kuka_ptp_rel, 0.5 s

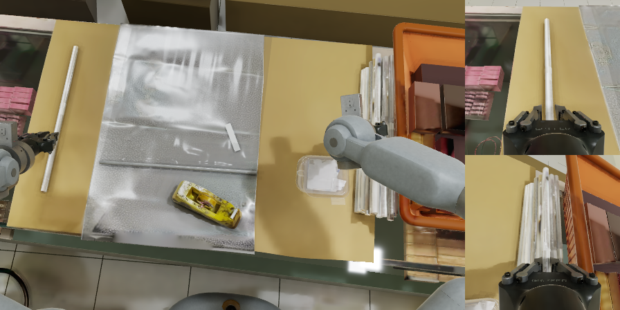R joints -136 -53 76 99 140 -24 65, 584 -329 89, 45 -43 -78, -1 -88 48, 13. L joints 106 34 -12 -97 -125 -4 2, 511 517 30, 61 1 -79, 2 -100 0, 24. Camera 103 -9 1155, 33 3 -94, 10 -100 0

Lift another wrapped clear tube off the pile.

R: PTP_REL {A1 1.53, A2 -0.98, A3 -1.27, A4 0.20, A5 1.21, A6 0.38, A7 -0.43}
R: GRIP(0.0)
L: PTP_REL {A1 -0.98, A2 0.37, A3 0.64, A4 -0.46, A5 -0.20, A6 0.22, A7 -0.02}
L: GRIP(59.8)
